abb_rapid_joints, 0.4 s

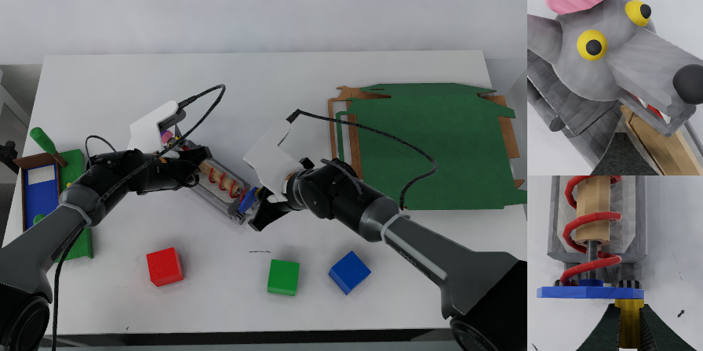R joints 41 103 -68 11 31 -20, 314 5 92, 30 40 -86, 79 -61 -1, 13. L joints -18 96 -57 -25 28 -21, 365 141 77, 38 -29 -88, 30 -86 41, 0. Camera 4 -3 850, 42 1 -91, 0 -100 -1
T_ROB_R: MoveAbsJ [40.6,103.5,-68.5,11.1,31.4,-20.1], vmax, fine, tool0;
T_ROB_R: g_MoveTo 13.1;
T_ROB_L: MoveAbsJ [-18.4,95.8,-57.3,-25.0,28.0,-20.8], vmax, fine, tool0;
T_ROB_L: g_MoveTo 0.0;

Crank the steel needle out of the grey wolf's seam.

T_ROB_R: MoveAbsJ [45.1,100.9,-67.9,5.6,33.5,-11.3], vmax, fine, tool0;
T_ROB_R: g_MoveTo 0.0;
T_ROB_L: MoveAbsJ [-18.4,97.3,-55.9,-24.9,29.8,-20.6], vmax, fine, tool0;
